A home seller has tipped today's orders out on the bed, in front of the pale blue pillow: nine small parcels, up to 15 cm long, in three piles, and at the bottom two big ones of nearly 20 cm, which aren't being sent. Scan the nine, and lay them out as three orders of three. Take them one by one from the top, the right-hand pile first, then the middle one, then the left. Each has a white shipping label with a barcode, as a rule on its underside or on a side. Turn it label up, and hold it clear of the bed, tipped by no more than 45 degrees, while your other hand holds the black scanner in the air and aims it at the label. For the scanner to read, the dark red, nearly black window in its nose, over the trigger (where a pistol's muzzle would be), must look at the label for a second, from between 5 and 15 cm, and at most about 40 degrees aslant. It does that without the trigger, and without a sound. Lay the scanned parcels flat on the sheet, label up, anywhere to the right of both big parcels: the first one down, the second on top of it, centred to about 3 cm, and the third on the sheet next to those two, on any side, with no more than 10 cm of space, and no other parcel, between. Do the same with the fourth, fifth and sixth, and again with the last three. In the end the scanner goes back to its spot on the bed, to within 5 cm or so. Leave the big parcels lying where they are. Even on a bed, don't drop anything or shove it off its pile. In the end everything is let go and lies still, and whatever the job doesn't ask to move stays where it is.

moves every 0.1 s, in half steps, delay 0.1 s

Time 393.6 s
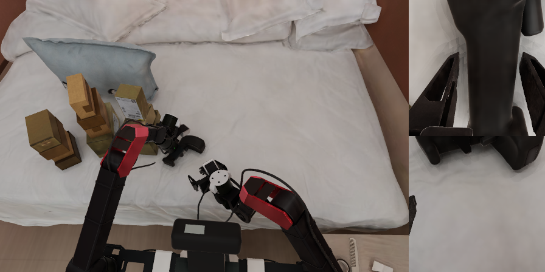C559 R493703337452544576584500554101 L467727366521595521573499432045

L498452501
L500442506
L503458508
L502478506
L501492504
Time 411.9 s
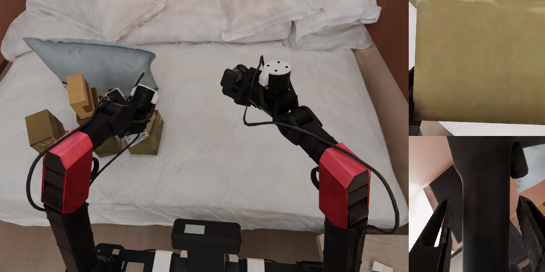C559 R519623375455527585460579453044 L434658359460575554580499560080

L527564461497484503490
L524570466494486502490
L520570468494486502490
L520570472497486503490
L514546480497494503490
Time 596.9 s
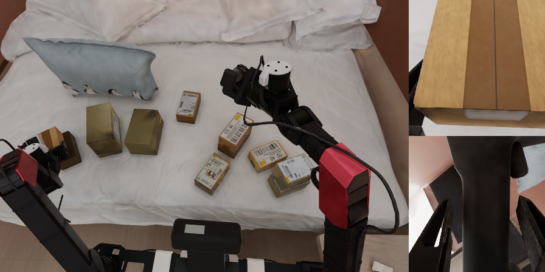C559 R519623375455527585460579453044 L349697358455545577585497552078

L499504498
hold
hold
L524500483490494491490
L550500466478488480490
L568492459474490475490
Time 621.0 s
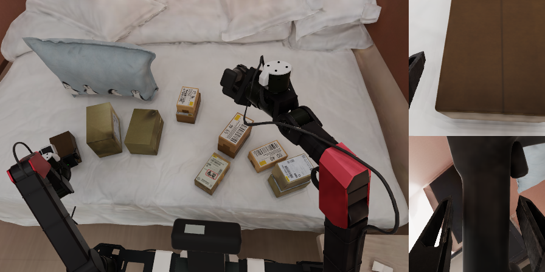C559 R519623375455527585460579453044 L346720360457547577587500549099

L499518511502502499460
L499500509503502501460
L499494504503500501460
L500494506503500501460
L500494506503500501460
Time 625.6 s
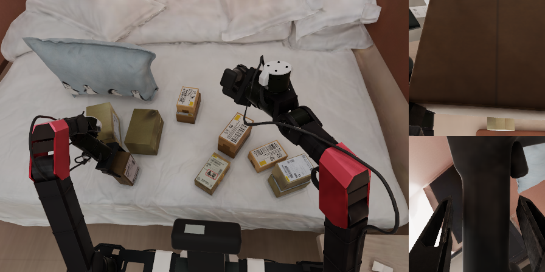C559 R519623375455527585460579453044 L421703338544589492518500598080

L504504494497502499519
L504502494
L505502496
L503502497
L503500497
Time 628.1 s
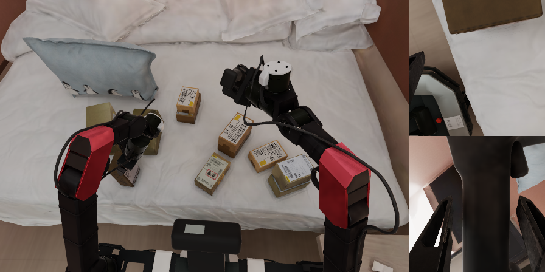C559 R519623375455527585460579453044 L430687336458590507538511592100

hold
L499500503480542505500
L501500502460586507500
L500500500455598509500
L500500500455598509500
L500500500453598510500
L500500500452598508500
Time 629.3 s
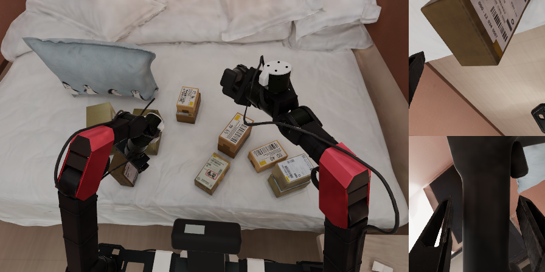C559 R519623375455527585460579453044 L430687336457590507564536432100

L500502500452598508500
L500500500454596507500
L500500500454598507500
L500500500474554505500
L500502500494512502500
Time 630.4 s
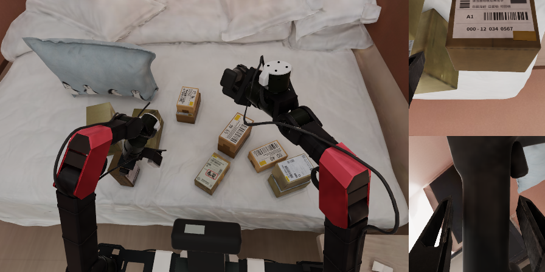C559 R519623375455527585460579453044 L426691338457590508481500402100

L461566503
L474552498
L478542497
L479540501
L485526499500498500460
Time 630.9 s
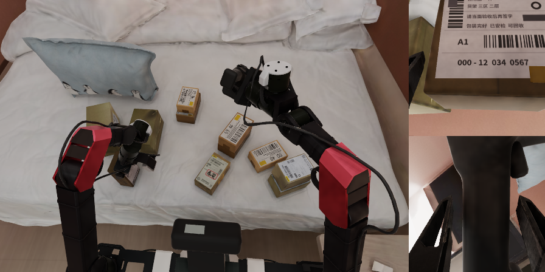C559 R519623375455527585460579453044 L419702340457590508482500402100

L492514496498498501460
L499504498500500500460
L500502500500500500460
L500500500500500500460
L500500500500500500460
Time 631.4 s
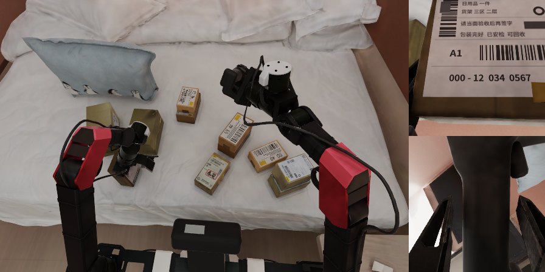C559 R519623375455527585460579453044 L417705340457590507482499402084

L506474500501498496490
L515448501504498492490
L539438503512492479490
L560442509519488468490
L572448505517490464490
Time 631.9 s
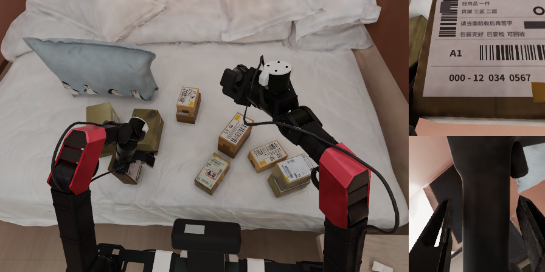C559 R519623375455527585460579453044 L422698339466594508488504401084

L572450505517488464490
L570448506518488466490
L569448504518488466490
L572448505519488464490
L572450507519488464490
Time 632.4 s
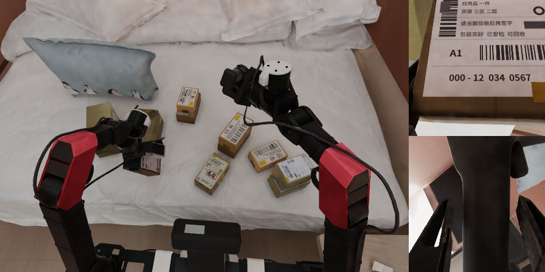C559 R519623375455527585460579453044 L437689339491598517502517402084

L571456509519488464490
L572462511517488464490
L545478508510494480490
L547484513510492480490
L560486521513486470490
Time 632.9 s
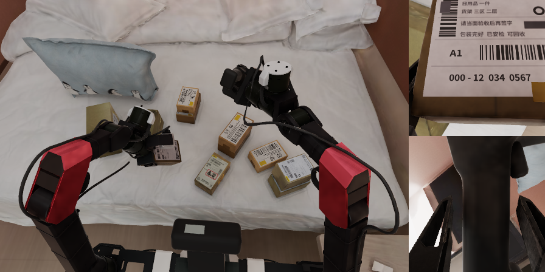C559 R519623375455527585460579453044 L454680342516594531521528406084

L546488518510494480490
L544494518509492482490
L557498531510486473490
L551498525509492478490
L550504523507490478490
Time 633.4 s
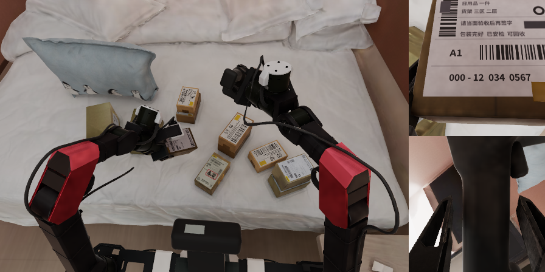C559 R519623375455527585460579453044 L466678349531585542537530412084

L557504531510484473490
L552500527510490480490
L551502525509492478490
L560502532510486473490
L550500527509490478490
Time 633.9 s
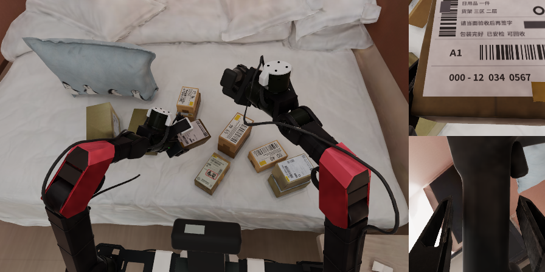C559 R519623375455527585460579453044 L478679356541575552553527420084

L553502524510490480490
L558502533510486473490
L552498527509490478490
L548500523508490480490
L550496527511488477490
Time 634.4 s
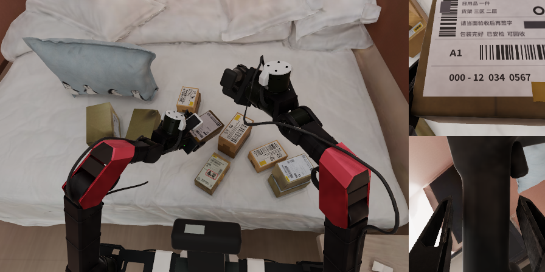C559 R519623375455527585460579453044 L490681362547564561566520428084

L552494528511490477490
L533496516506496487490
L527492516507496489490
L526486519508494487490
L529488515508494487490
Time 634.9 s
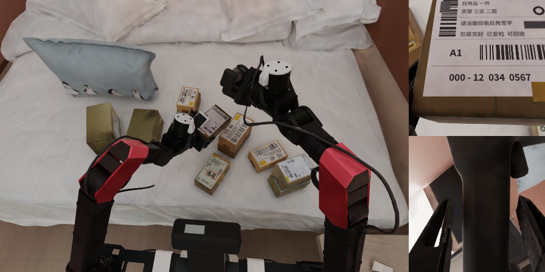C559 R519623375455527585460579453044 L498683367550554568573515434084

L525490512507496489490
L523488511505496490490
L519488512505496490490
L518488511506496492490
L518488511506496492490
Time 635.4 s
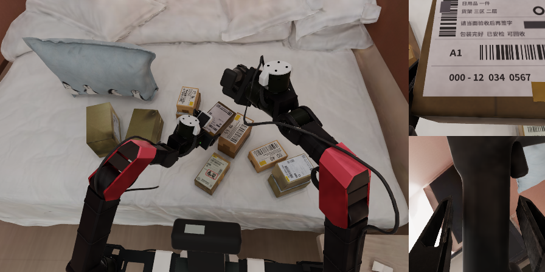C559 R519623375455527585460579453044 L503683370550549571577512437084

L518486509506498492490
L513486506504500494490
L506486504
L506486504
L505486502
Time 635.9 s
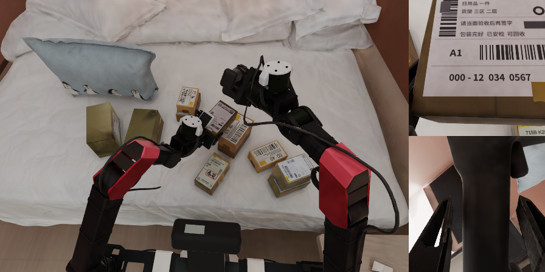C559 R519623375455527585460579453044 L505683370551547572578511438084

L503486503
L503490501
L503490501
L503492501
L503496501
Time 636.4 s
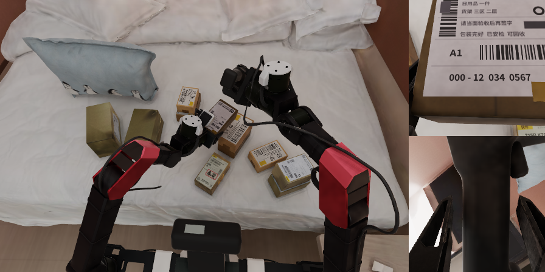C559 R519623375455527585460579453044 L505682371551546573578510439084

hold
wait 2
L484492522494508496490
L469482545489516491490
L450474568487514492490
L442478577487512494490
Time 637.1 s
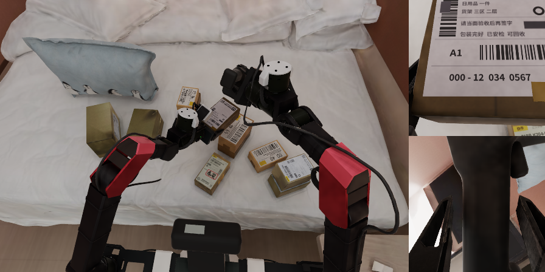C559 R519623375455527585460579453044 L504679374560547565572502431084

L452482569489514493490
L461488558490512495490
L468506555492504496490
L475520557494496496490
L490550546496484499490
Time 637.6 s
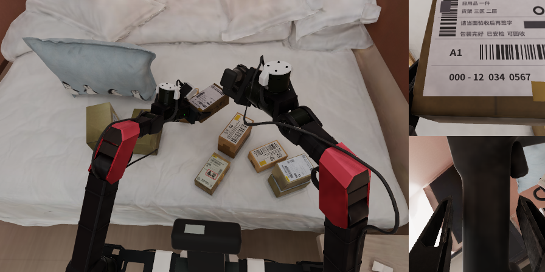C559 R519623375455527585460579453044 L495675389568547556566493425084

L502574535499476503490
L506560517499484503490
L518564504499484503490
L517564511503474503490
L516562509503478503490
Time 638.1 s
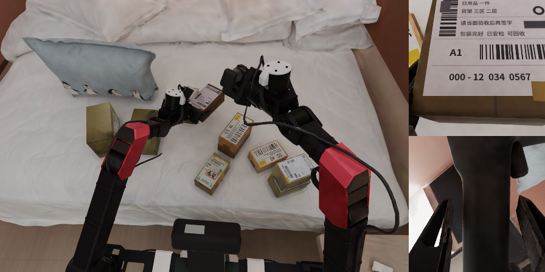C559 R519623375455527585460579453044 L494687397558548566578493437084

L518574504499478504490
L514580510499472504490
L515568507501480504490
L520564510503480503490
L517562518505472502490
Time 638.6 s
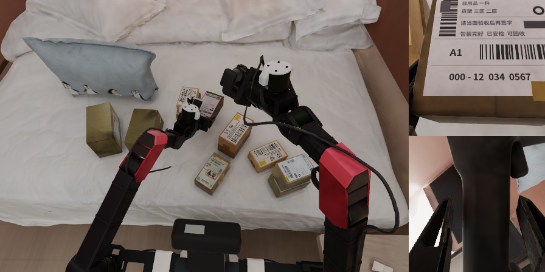C559 R519623375455527585460579453044 L498704400538547579591498458084

L517556513503478501490
L515556507501490502490
L508546510501494502490
L504540511501494502490
L501536508
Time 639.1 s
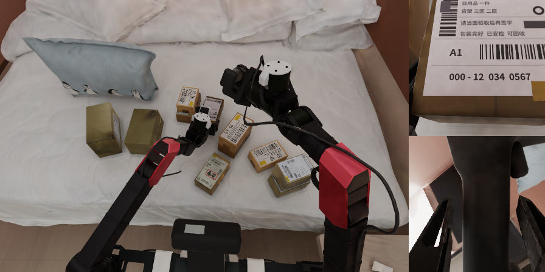C559 R519623375455527585460579453044 L501715403527545585596499470084

L498528507500496500490
L498522505
L497520503
L497520503
L497520503
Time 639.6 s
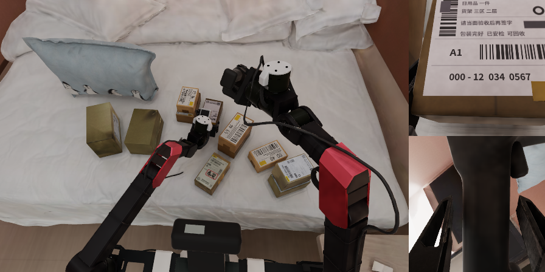C559 R519623375455527585460579453044 L501721404525545586596499472084

L497518503
L497516503
L496510501499500503517
L496506501499500503517
L496506499499500503515
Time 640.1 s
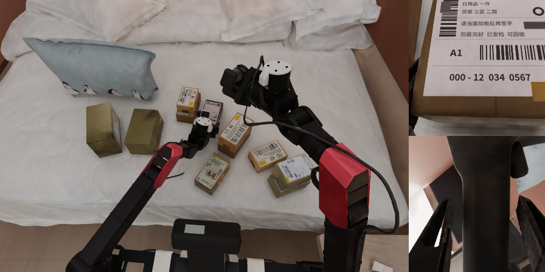C559 R519623375455527585460579453044 L502723405525545586596499473091

L495510498
L493514498
L493514498
L495512498
L497510497
L499508498
L499506498
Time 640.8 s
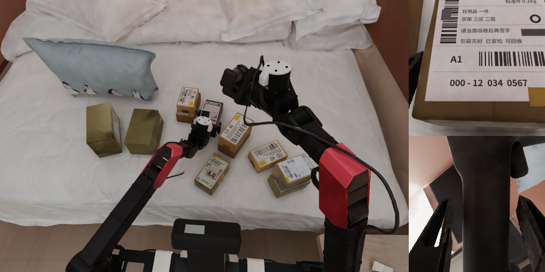C559 R519623375455527585460579453044 L502722405525544586596499472100

L499504498
hold
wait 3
L497470492
L495442485
L494416483
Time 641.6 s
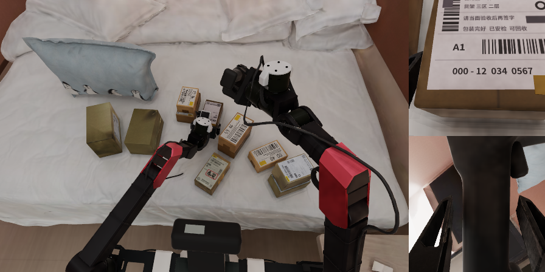C559 R519623375455527585460579453044 L501723403524547585596501473100

L497434491
R486520496501492489490 L487448487500504494500
R472540493500484481490 L473456482497510492500
R468550492497484480490 L464452483497510492500
R466556493497484480490 L447440493502510489500
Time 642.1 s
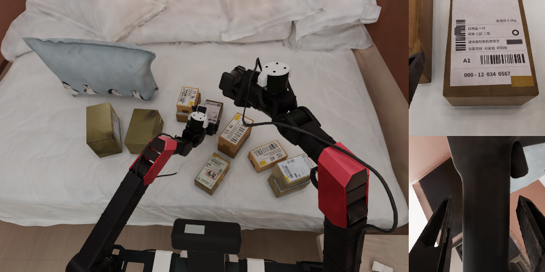C559 R518626375453530583469582453044 L499708399530546584595497468100

R461556490497482480490 L440444493502516487500
R463554492497482480490 L435458489500518487500
R461554492497480478490 L440456479502518489500
R461554492497480478490 L448452467505520490500
R461552492497482480490 L455450463507520491500
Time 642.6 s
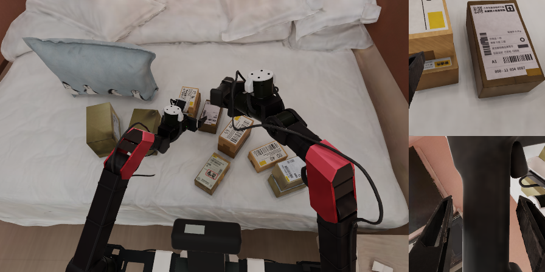C559 R510637373447540575492586449044 L486696396548540578587487453100

R463554492497482480490 L460450459510520492500
R463554492499482479490 L465452453511520494500
R463552492499482479490 L464452451511520494500
R472538493497488486490 L476466468508512497500
R472538493497488486490 L476466468508512497500
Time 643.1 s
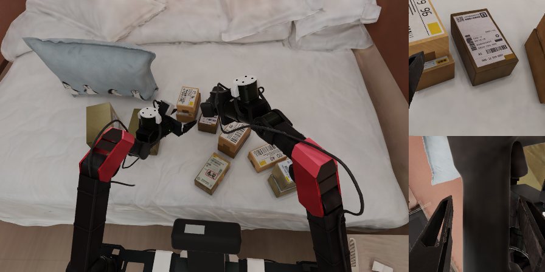C559 R503648371445549568514585450044 L478684385564530571576487436100

R470542493499486484490 L474458456509518495500
R465550491497484480490 L468452450509520495500
R472540493497488486490 L473460471508512497500
R475540494499488485490 L476462468509512497500
R477542493502486480490 L474458456511518494500
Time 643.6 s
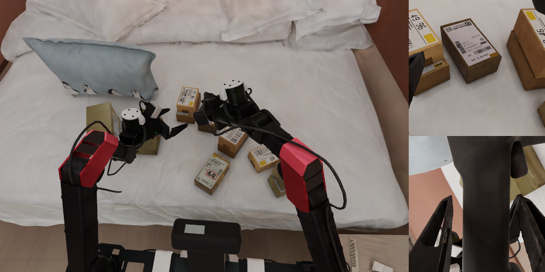C559 R497655370445556561530582452044 L473674376574523563566490426100

R473546490501484478490 L468454450511520494500
R478536491500490487490 L473462471508510497500
R480538492500490487490 L477464470508512497500
R482538491504488482490 L476458455509520495500
R480542490505486477490 L468454450511520494500
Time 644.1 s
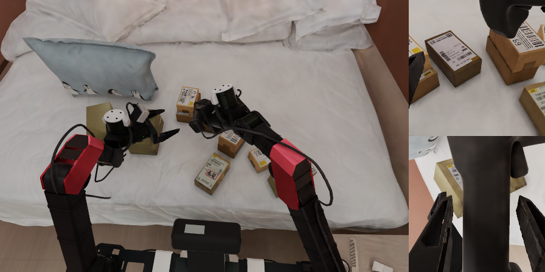C559 R493663368447562557546578458044 L468665365584516551553493415100

R484532491501490485490 L473464471509510497500
R484532491502490487490 L477466470506508498500
R489534491506488481490 L474460456506512498500
R487538487507486478490 L467450448508514497500
R487530487504490486490 L476462468506508498500
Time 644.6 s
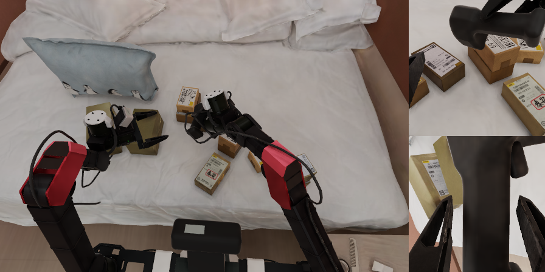C559 R490669367451567556561572468044 L462656355591510541541497409100

R488530489504490486490 L477468470
R489530491507488483490 L473464459502502499500
R487536487508486480490 L465450449
R490528489504490486490 L477464465
R490528489504490486490 L478468467499496498500
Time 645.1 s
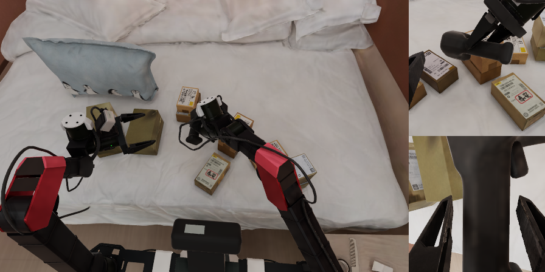C559 R488676365455570555573565479044 L456646346592508538538500408100

R490530491508488480490 L473464459
R487536487507486478490 L465452449498496501500
R487530487504490486490 L477462465
R487538486506488481490 L489482487
R487546486512482473490 L497496499
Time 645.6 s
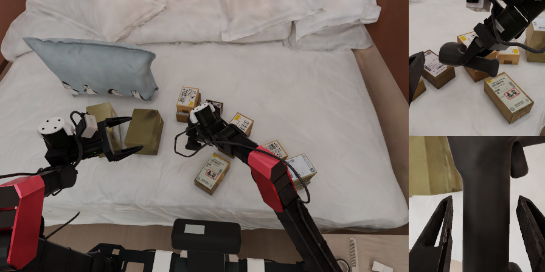C559 R486681363459572555582556488044 L450638337591509540541499409100

R480554479512478468490
R478560478512478466490
R478560478512478468490
R480560479510480469490
R482562479510480467490
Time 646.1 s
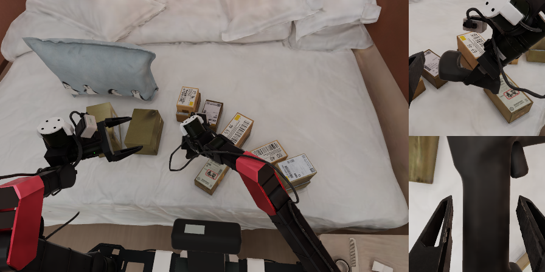C559 R483692360469575559595530512044 L450638337591509540541499409100

R480562479512478466490
R480560479512478468490
R482562479512478466490
R483566482509482471490
R483572487507486477490
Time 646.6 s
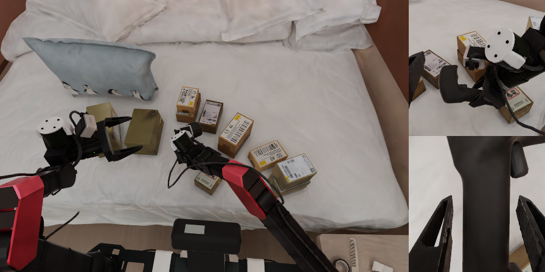C559 R479704357478575563595501531044 L450638337591509540541499409100

R486584496504492486490
R488590502502496493490
R496568501
R502556499
R500548500
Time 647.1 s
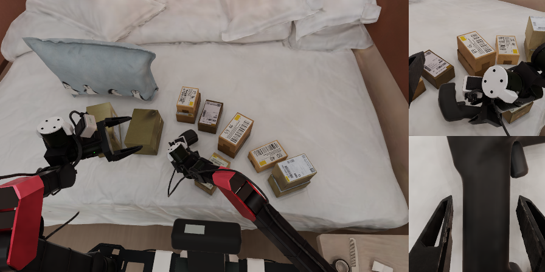C559 R476719357480574564593493536044 L450638337591509540541499409100

R500534500499500498519
R504522499499500496519
R502508499499500498516
R503506497
R505510496
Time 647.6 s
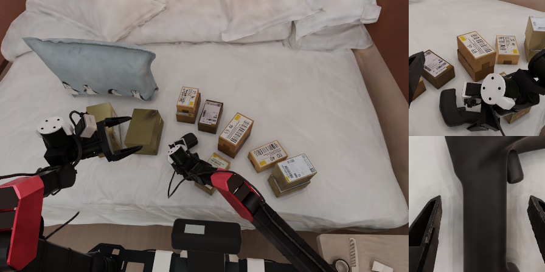C559 R475723357480573565593493536061 L450638337591509540541499409100

R505510496
R503508497
R507480485
R511452471
R510424467
R497428480
R501424485
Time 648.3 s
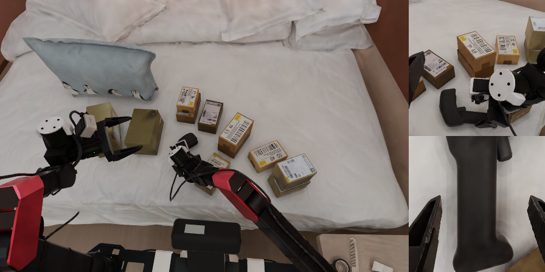C559 R478717352482575563593491537061 L450638337591509540541499409100

R514424485
R519424481
R511434488
R507442491
R510452492
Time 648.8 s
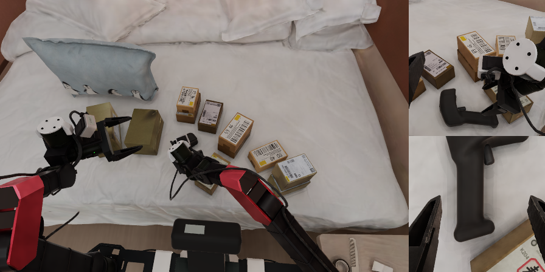C559 R480703350481574565593492537061 L450638337591509540541499409100

R510458492
R508464493
R507468495
R504476494
R505480496
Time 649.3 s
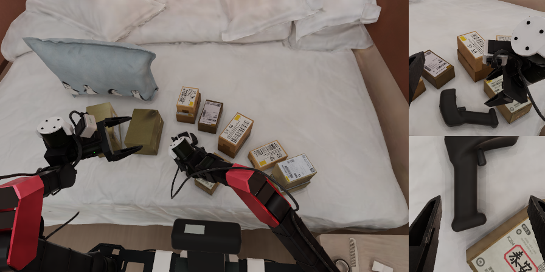C559 R482695348481574565593492537061 L450638337591509540541499409100

R505484496
R505482496
R505482496
R503486497
R501492497
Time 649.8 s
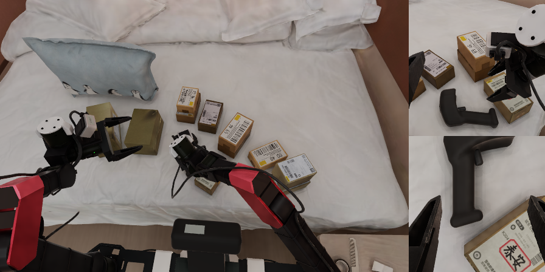C559 R483692348481574565593492537061 L450638337591509540541499409100

hold
hold
hold
hold
hold
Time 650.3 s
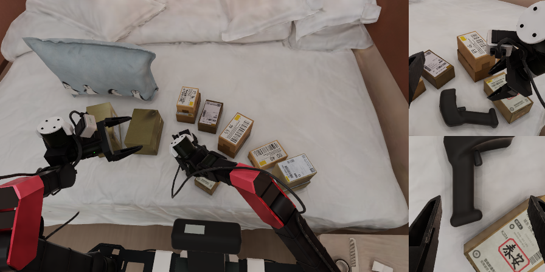C559 R484691348481574565593492537061 L450638337591509540541499409100

hold
hold
hold
hold
hold
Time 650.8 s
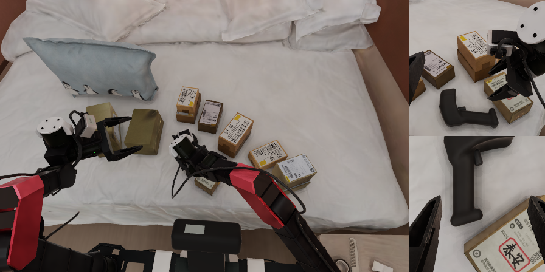C559 R483691347481574565593492537061 L450638337591509540541499409100

hold
hold
hold
hold
hold
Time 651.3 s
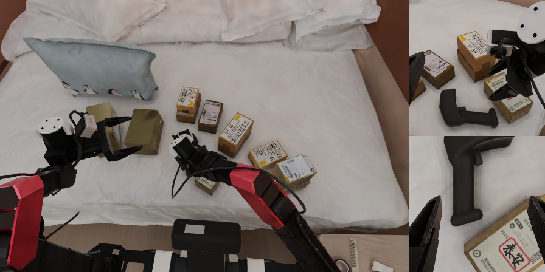C559 R484691347481574565593492537061 L450638337591509540541499409100

done
